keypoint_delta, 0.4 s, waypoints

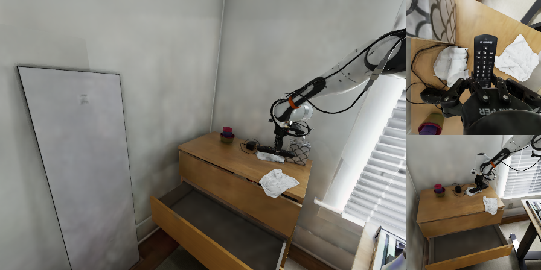R 472 408 883, 0 100 0, -32 0 -95, 51. Camera 497, 2 35 94, 100 -7 0

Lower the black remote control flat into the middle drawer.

R420495364491500460509499539
